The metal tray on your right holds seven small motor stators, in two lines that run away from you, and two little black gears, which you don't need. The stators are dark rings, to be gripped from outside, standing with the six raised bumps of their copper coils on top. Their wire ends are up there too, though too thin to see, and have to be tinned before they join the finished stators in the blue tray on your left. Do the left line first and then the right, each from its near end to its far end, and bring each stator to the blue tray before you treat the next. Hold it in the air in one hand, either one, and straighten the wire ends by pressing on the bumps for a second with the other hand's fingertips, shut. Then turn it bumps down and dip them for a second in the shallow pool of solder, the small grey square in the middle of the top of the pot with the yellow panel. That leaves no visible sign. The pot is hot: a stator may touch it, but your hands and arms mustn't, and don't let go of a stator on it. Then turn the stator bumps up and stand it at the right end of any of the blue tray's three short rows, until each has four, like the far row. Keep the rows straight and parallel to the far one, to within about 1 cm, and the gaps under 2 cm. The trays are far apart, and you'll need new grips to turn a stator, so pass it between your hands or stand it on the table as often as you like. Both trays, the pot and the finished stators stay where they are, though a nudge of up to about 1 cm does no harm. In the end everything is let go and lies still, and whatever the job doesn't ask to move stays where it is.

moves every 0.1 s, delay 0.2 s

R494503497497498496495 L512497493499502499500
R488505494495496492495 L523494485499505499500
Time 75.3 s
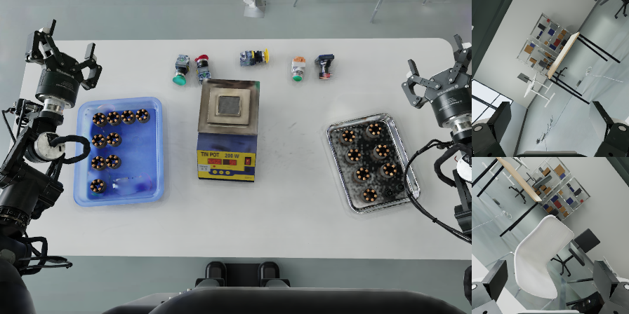C573 R597659356487506599566426513088e605639232 L409659370510499599445416505088e402636248

R481507490492494488493 L528493481498508498492
R478509488490493486495 L526494480497509498492
R476508488490492485493 L526493481498510498491
R476509487490491485495 L526494481497511498495
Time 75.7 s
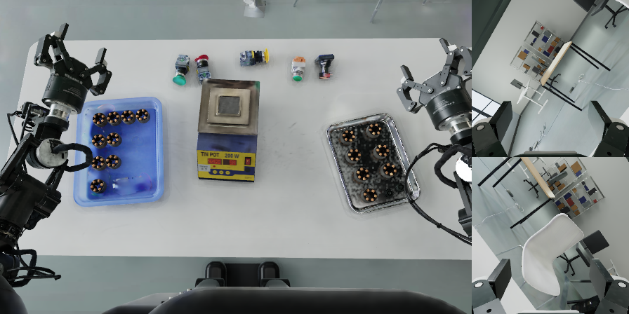C573 R591662354483517597555420524081e608636230 L418657365518501598444418511083e398635244

R476507488491491485493 L527493481497511498493
R477507488491492485495 L527492481498511498495
R477507488491491485494 L528493481497511497494
R478507488491491485500 L527493481497511497500
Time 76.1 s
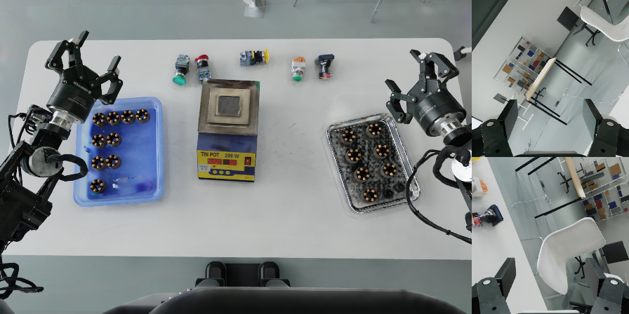C573 R581667348477536590534416542073e612631230 L430654357534504594444420523074e393633239

R482507487491491485494 L528492481498512498494
R483507486492489485500 L527492482497512498500
R487508485493489485494 L527493482497511497495
R489509483493489486500 L528492481498511497500
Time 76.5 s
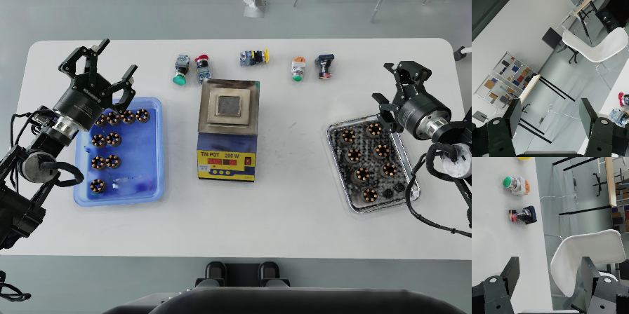C573 R573671342475554581509418557066e613625234 L441651349549506587446424536067e390630237

R492510482493488487495 L529493480497512498495
R494510482494487487500 L529493480497512498500
R497511480494486487495e505478507 L529492481498511498495
R499512479494485487500e505476507 L529492482497511497500
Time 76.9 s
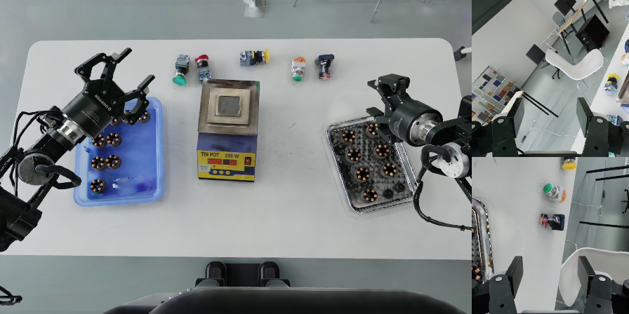C573 R569676335475567569483426565060e615620237 L453648341563507578450428547061e389628236

R504510480495485487500 L529492481497512497500
R505511479496485488500 L528491481498512498500
R505513477495485488500 L528492481498512498500
R505514477495485488500e502483504 L529491482498511497500
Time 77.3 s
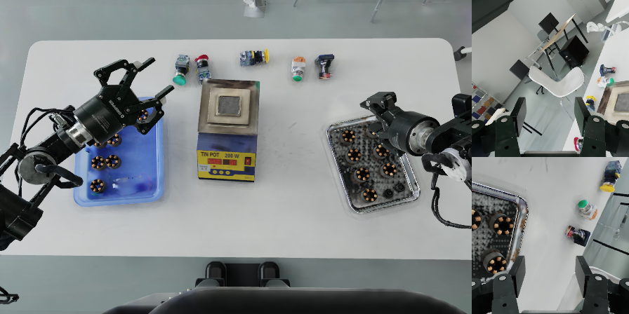C573 R568682325474578557456438564056e616613239 L464645333575508566456432558058e388626237

R504513478495485488494e501482506 L530492481497511497494
R506511479496485488494 L530492480497512497494
R505512479495485489500 L529491481498512497500
R505514477494485489500 L529491482498512497500
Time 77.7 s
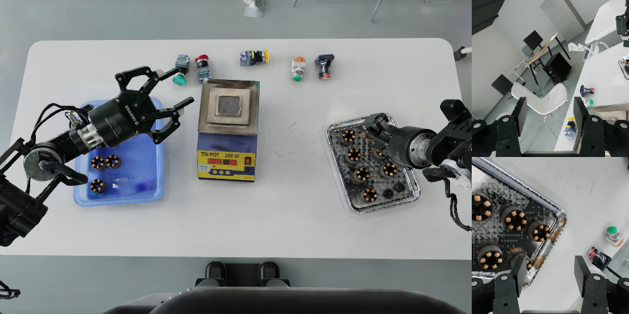C573 R570688315477586545433452556052e617608240 L476642325585507553463436567054e389626240

R504513478495485488500e498488508 L530491481497512497500
R503514477495484489500e497487510 L529491481497511497500
R503511479496484489500 L529492482498511497500
R503512479496485489500 L530492481498512497500
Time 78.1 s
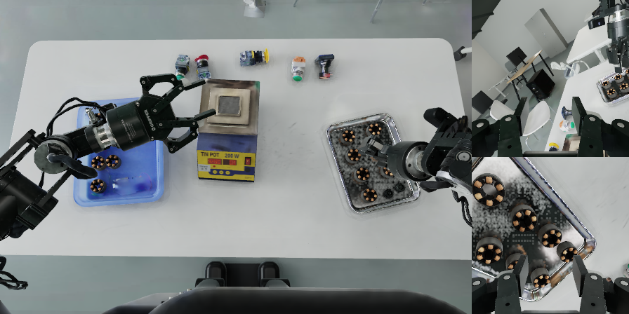C573 R572695305483593533415469543050e617605242 L487639317593505538473440575052e392627244

R501512479495486490500 L530491481498511498500e508495517
R502511482496488491500e494491513 L530491481498509498500e507493516
R501509486497490493500e493489513 L527490482499508498500
R500502495499494496500 L516494489499504499500
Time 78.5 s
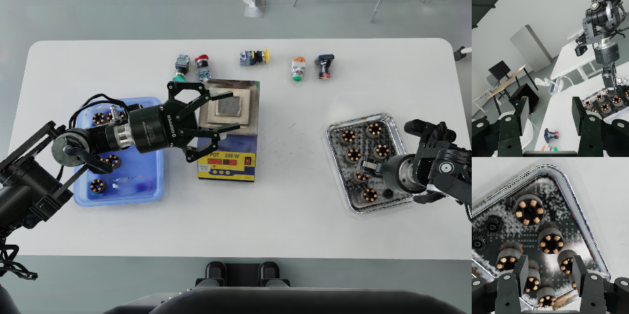C573 R574700296492597524404486526050e615604245 L499636309597503523483444581052e395627249

R499502496499495497500 L514496491499503499500
R501504493498494496500 L515496490499504499500
R500504493498495497500e494491510 L515496490500504499500e504493510
R500503495499496498500e493488511 L512496492500503499500e502491509
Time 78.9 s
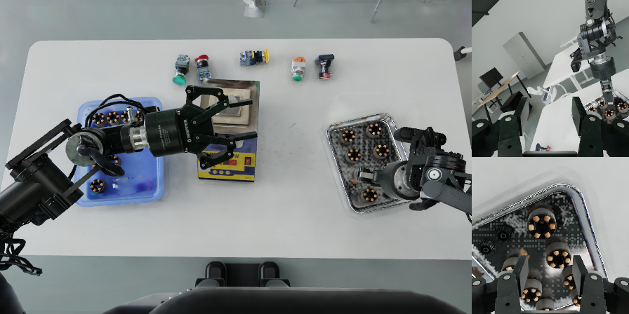C573 R575702293497598521402493517050e613601248 L506634304599502517487445583052e397626252

R500500499500496498500 L509496494500503500500
R499501498500497498500 L508497495
R499502497499498498500 L507498495500502500500
R500502497499498498500e492490510 L507498494
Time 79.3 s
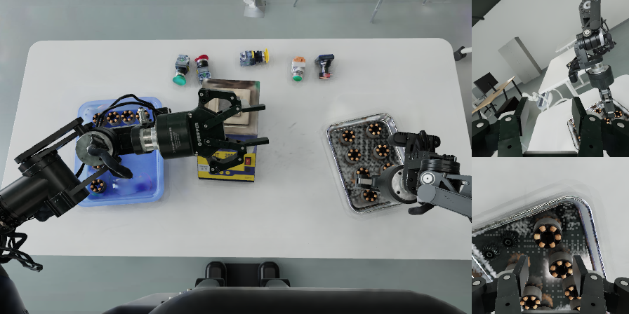C573 R575704290499598519401497512050e612598251 L510633302599501513490446584052e399625255

R500501497499498499500e491487511 L507499495499502500500
R500499501500497499500 L507499495
L504499498e501494505
L502500498e500494504
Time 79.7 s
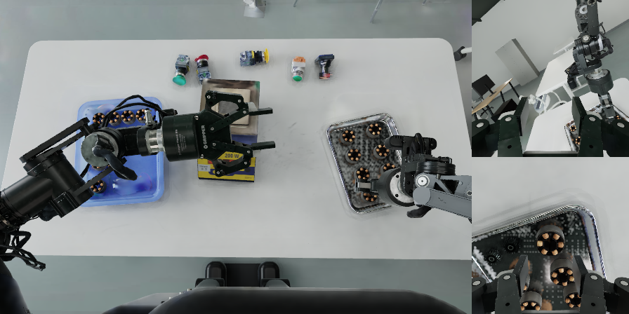C573 R576705289501599517400499509050e610596254 L513632300599501510492447584052e400625256

hold
hold
hold
hold
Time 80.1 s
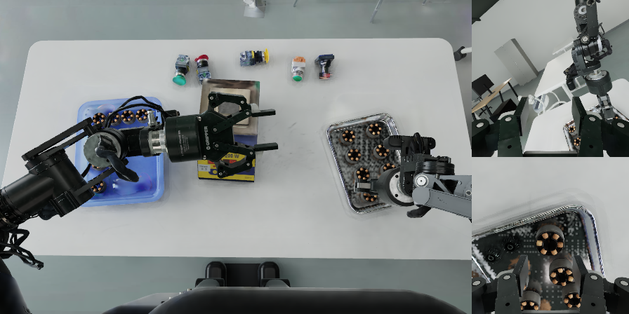C573 R575705289501599517400499508050e609596254 L514632299599501510492447584052e400624257

R499508496
R499515491
R500519490
R500518494e490504511
R500512497e489499512
R499506501
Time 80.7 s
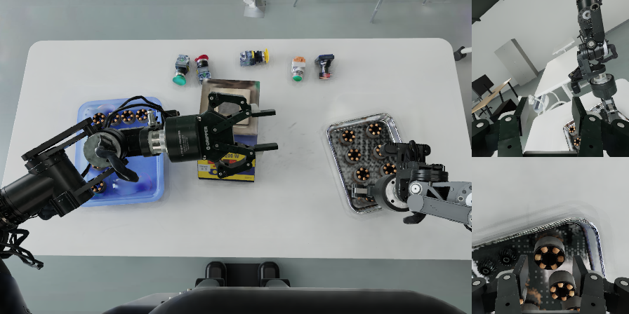C573 R575710286501599517400499508050e608598255 L514632299599501510492447584052e400623257

R499502501
Le500495503
R500501499500500500472 Le500495503
R500500499500500500472
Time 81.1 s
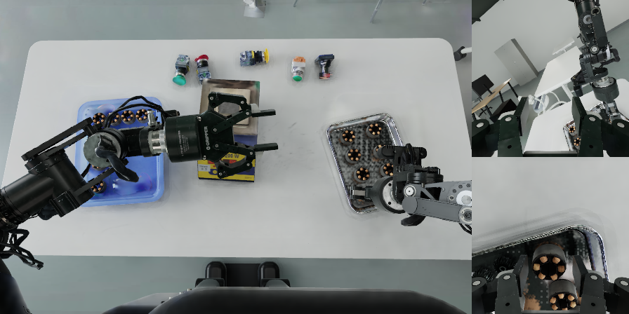C573 R575713286501599517400500508050e606598258 L514632299599501510492447584052e400623257

R500486499500501500483e498484502
R500471498500501500488e500472499
R495462506503498502488
R491463506503497505488
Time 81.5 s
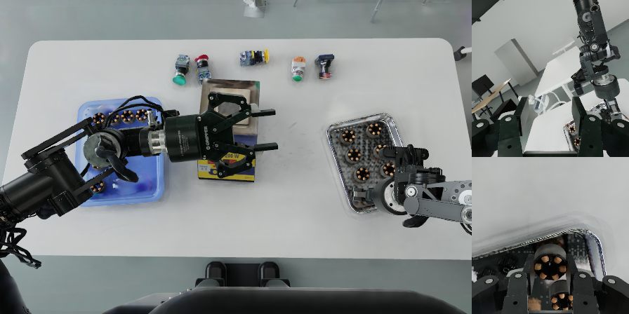C573 R575709285501599516400500508035e606595258 L514632299599501510492447584052e400622258

R490464505503498506490
R493476505503499504490
R488479505505498506490e502483491
R480475505506496510490e505483487
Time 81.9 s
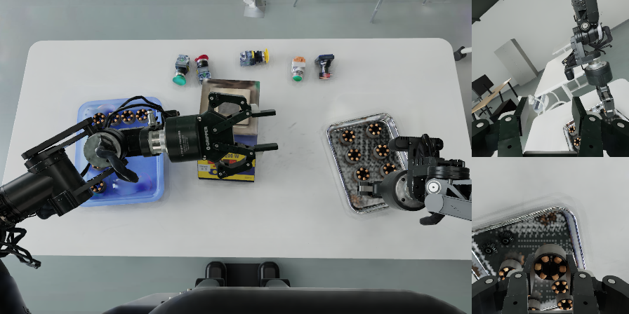C573 R572696287495598519400494505035e609585253 L514632299600501510492447584052e400622258

R479471508506495511490
R480471507506496511490 Le500495503
R479470508507496511490 Le500494503
R479471507506496511490
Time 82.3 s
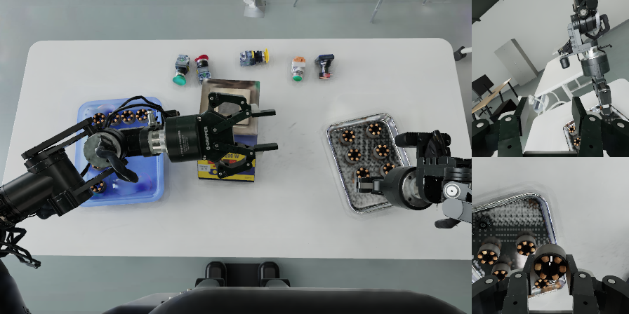C573 R564686289481595526402481498035e611580247 L514632299599501510492447584052e400622258

R479471507506495511490
R478470507507495511490
R480472507506496511490
R479472506506495511490
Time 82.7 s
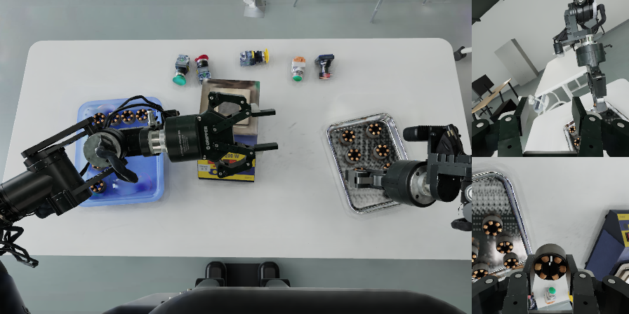C573 R555675291464588531407466489035e614578240 L514632299599501510492447584052e399621258

R479471507507495511490
R480472506506496511490
R480472506506496511490
R479470507506495511490
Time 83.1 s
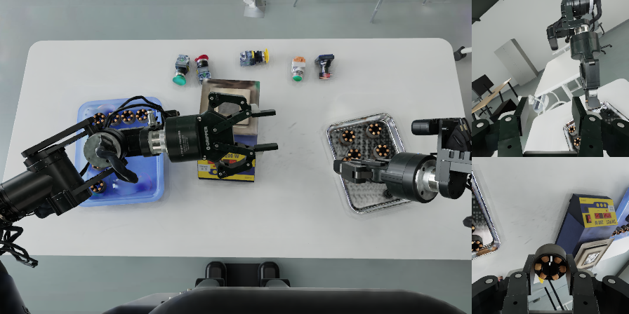C573 R546664293448578535414453479035e616577235 L514632299600501510492447584052e399621259

R480472507506495511490
R480472507506496511490
R479472507506496511490
R480473506506496511490
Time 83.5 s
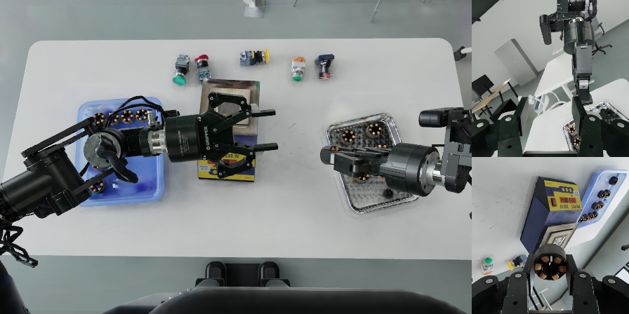C573 R537652296434565537425442469035e617577234 L514632299600501510492447584052e399621259

R480473506506495511490e501505502
R479472506506495511490
R481475505505496511490
R476478503505496509490
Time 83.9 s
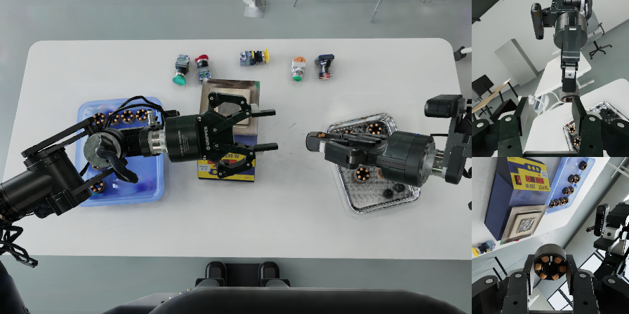C573 R529640298422550537437434458035e617578235 L514632299600501510492447584052e399621259

R471480503504497508490
R473484500503497506490
R477493498501498503490
R478498497
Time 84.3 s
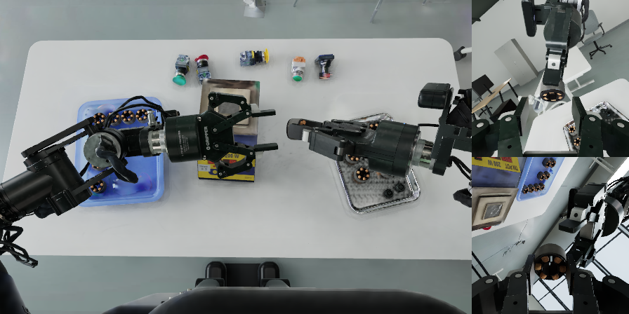C573 R519631300415538536448430451035e615579239 L514632299600501510492447584052e399621259

R486499497
R494499498
L500500500500501500470
L500500500500501500470
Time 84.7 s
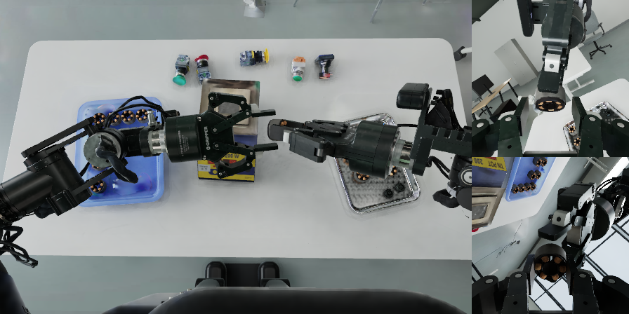C573 R512630299414536535450429450035e613579243 L514632299600501510492447584052e399621259

L500501501500500500481
L500500501500500500489
R503497499499498499514 L500500501500500500489
R506496498498496498512 L500500501500500500489
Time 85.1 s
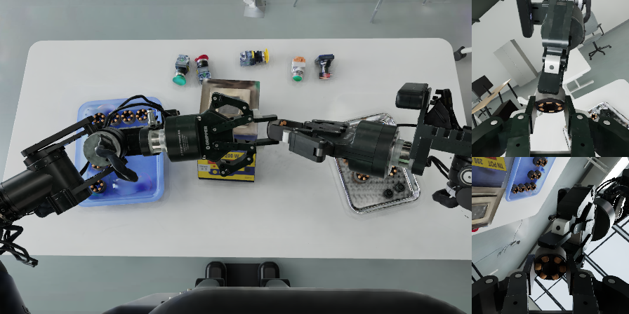C573 R512630299414536536450429450035e613579243 L514632299600500509492447584034e400621259

R510494498497494497509
R513495499496494495500
R509496502498497497500
R507496501499497498500
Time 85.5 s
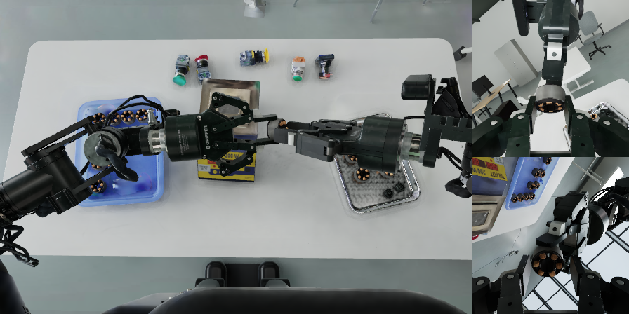C573 R515629298413541527451429450046e613577242 L514632299600501509492447584034e400621259

R508497498497496497500
R507497501498498497500
R503498502500500499460
R500500501500500500460
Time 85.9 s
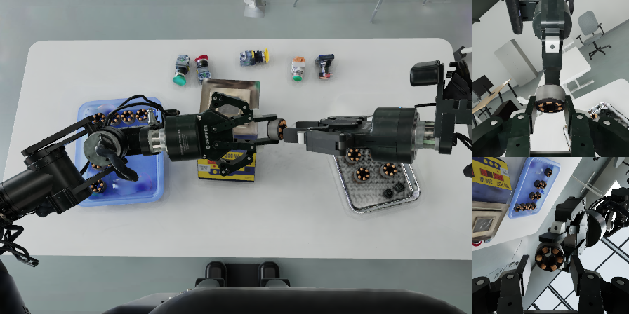C573 R518628297413545521450429450046e613576241 L514632299600501509492447584034e400621259

R499501501500500500468
R498502501500500500487
R497503501
R497504501
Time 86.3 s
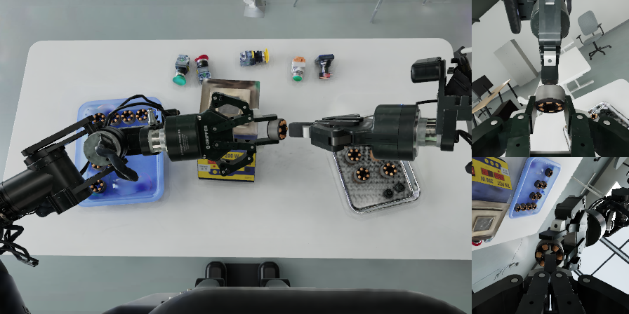C573 R517628298414546521450429450000e613576242 L514632299600501509492447584034e400621259

R496504501
R495504501
R497503501
R499502500
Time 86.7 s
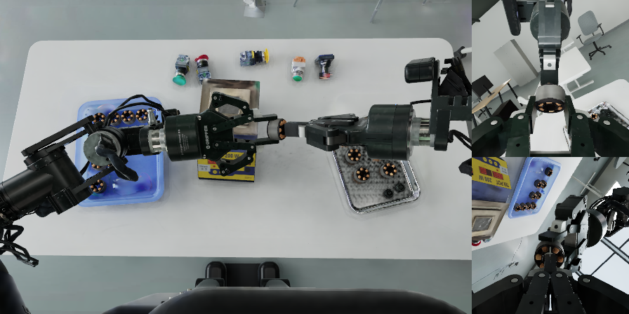C573 R516628298414545521450429450000e612576243 L514632299600500509492447584034e400621259

hold
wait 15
R503500499 L493505502503501502490
R506498498 L486511506505502504490
R510496498500500500540 L486515512509503509490
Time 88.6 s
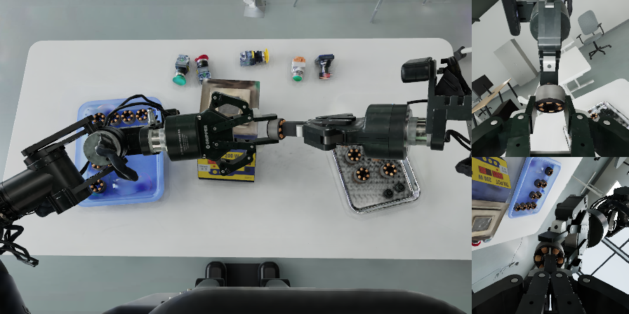C573 R515629298414546521450429450000e612576243 L514632299600501509493446584034e400620259

R512494498501500500540 L490514513513505512490
R514493498501500500540 L493511513514506513490
R514493498500500500522 L494512513514506513490e507477515
R516494499502500499509 L494512513515506513490e508475516
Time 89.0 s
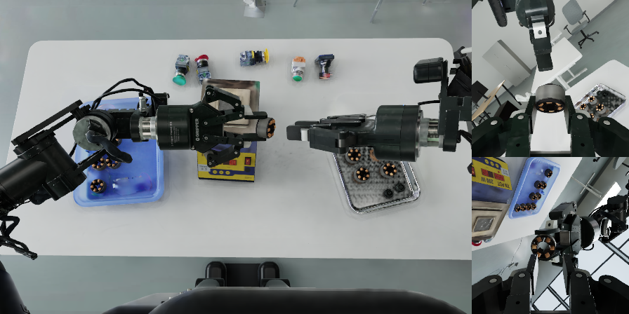C573 R519627297413545521451429450036e614576240 L509637302599512503506434575034e400617261

R517495499504500499500 L493510515515506513490
R511498500505499499500 L494510514515506513490
R504503501505498499500 L494512513514506513490
R498507502506497500500 L494511512514506512490e511476511
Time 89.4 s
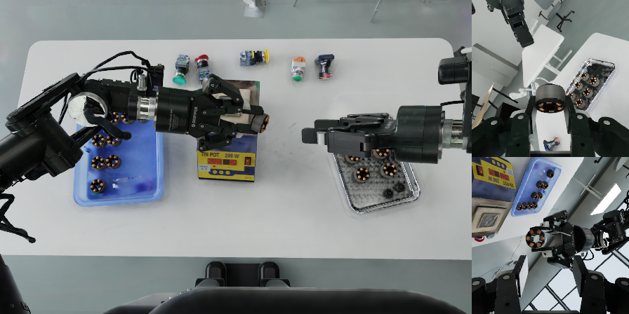C573 R524625296414546521451431447051e616576236 L507641307596529498525423559034e403609266

R496509503506497499500 L494511513514506512490e512474511
R495510502505498499500 L493510514515507513490
R495510502505498499500 L494509514515506513490
R495511501505497499500 L494511513514506513490
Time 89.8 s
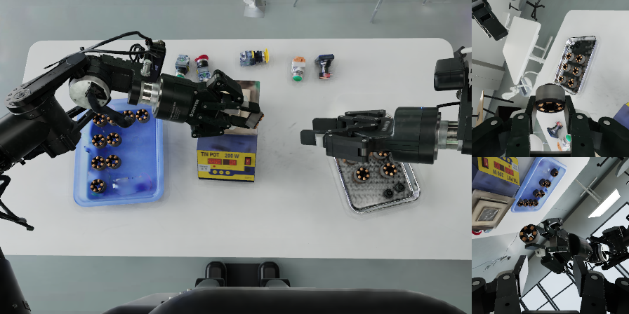C573 R523627297413544522452437439051e615577237 L505646311589546496544419539034e408601270

R495511501506497499500e500509507 L494511514514506513490e512482506
R495511502506497499500e500510506 L493511513514506513490e512481506
R495511502505498499500 L493509513515506512490
R495510502505498499500 L494509514515506512490
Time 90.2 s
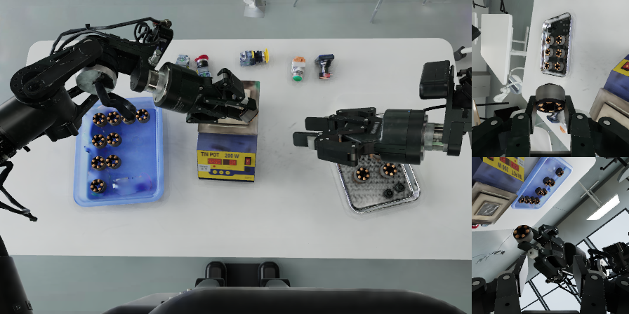C573 R521631298413544523454444431051e615579240 L502651316579562500561423517034e412596273

R495510502506497499500 L494510513514506512490
R494510501506497499500 L495510513514506512490
R495511502505497499500 L494510513514506512490e511487503
R495511502505497499500 L495510512514507512490e511486503
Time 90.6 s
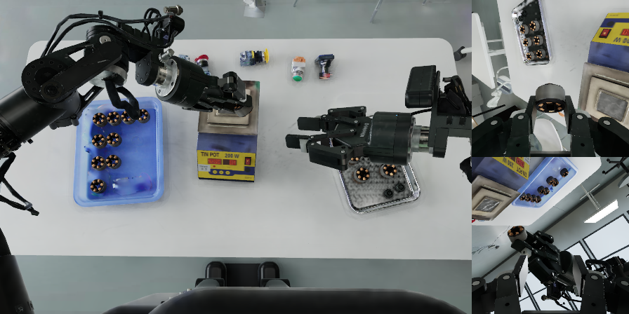C573 R518634299413542523456450425051e614581243 L499655321567574507574433495034e416592274

R495511502505498499500 L494509513515507513490
R495511502505498499500 L494510512514506512490
R495511502506497498500 L494510511514506512490
R495511502506497498500 L494510511514506512490
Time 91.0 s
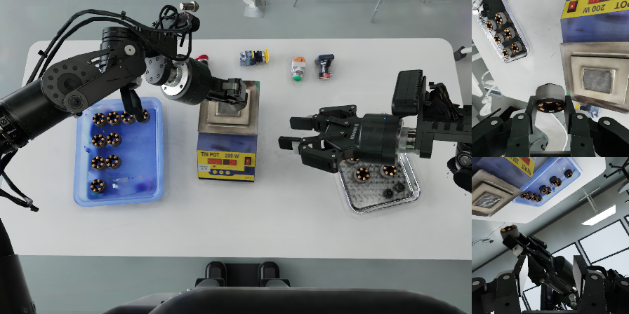C573 R516638300412541523459457420051e613583246 L497659326554582518583451475034e419588275

R495511503506498499500e499510506 L495510511514507513490
R496511503505498499500e499511506 L494511512514507513490
R496511502505498499500 L494510512514506512490
R495510503506497499500 L494517512514506512490
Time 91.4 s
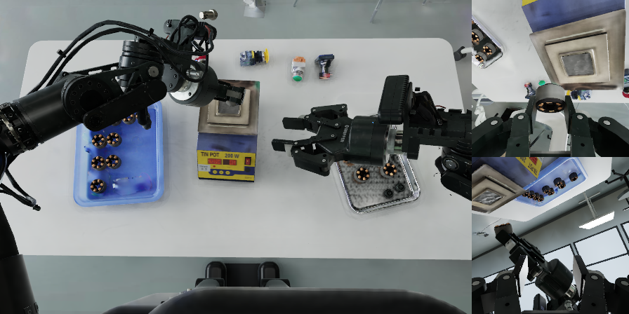C573 R513641301412541524461466414051e611585249 L494663331542586531587473458034e423587276

R495510503506497499500 L494523511514507512490
R497509501504498499500 L496527505508504508490
R498507500 L498525501502501503490e509507503
R499505501502500499500 L498521501e507506502
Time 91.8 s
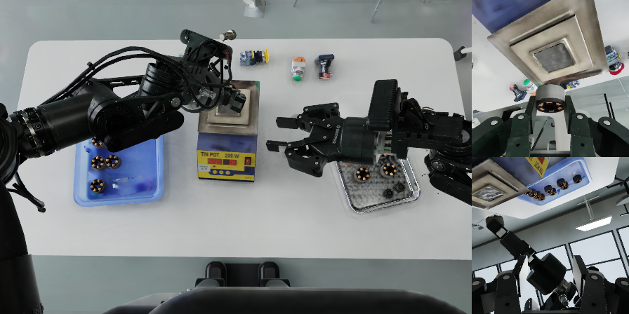C573 R511645302411540524464473410051e610588252 L493670336532584544585496447034e426589277

R500504501 L498515502501500501490
R500504500501499499500 L498512502
R500503500 L498510502
R501503501 L498509503
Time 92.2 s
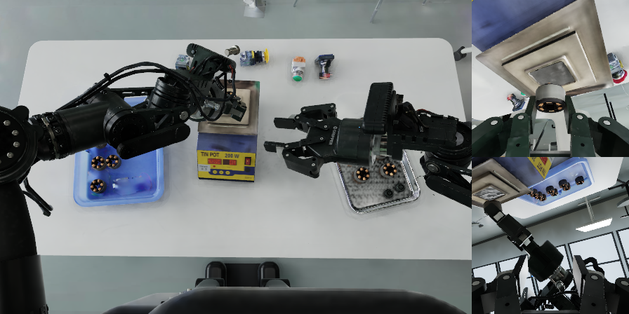C573 R510646302411540524465476410051e610589253 L492677336530584545584498446034e429591278

R501503500501500500500 L498509503501500501490
R500503500 L498509502
R500503500 L498508502
R500502500 L498506502
